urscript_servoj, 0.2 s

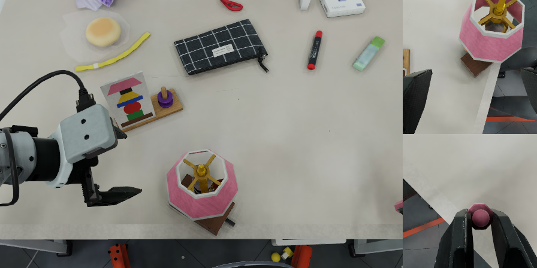R joints -33 -123 81 5 77 -17 55, 155 -363 83, 40 31 -86, 61 -79 0, 21. L joints -139 97 -106 -14 -74 37 -63, 249 111 253, 13 -70 -70, -98 -18 0, 82. Camera 76 32 671, 43 -7 -90, -15 -99 0
servoj([-0.5797, -2.1547, 1.4125, 0.0880, 1.3519, -0.2907, 0.9666]) # right
rq_move(191) # right
servoj([-2.4218, 1.6999, -1.8511, -0.2437, -1.2959, 0.6541, -1.0993]) # left
rq_move(2) # left

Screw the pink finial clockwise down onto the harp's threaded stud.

servoj([-0.6172, -2.1101, 1.2484, 0.0566, 1.2875, -0.1644, 1.0325]) # right
rq_move(255) # right
rq_move(0) # left
